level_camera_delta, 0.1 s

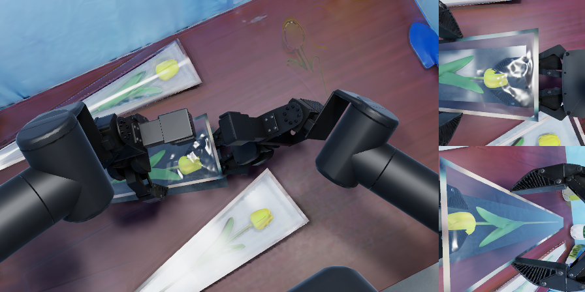R -48 1066 234, -75 63 -19, -24 1 97, 27. L -107 1024 224, 27 96 7, 23 1 -97, 96. Camera 1090, 0 97 24, 100 0 0

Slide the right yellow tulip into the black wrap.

R498503501501500499513 L500500500500500500488
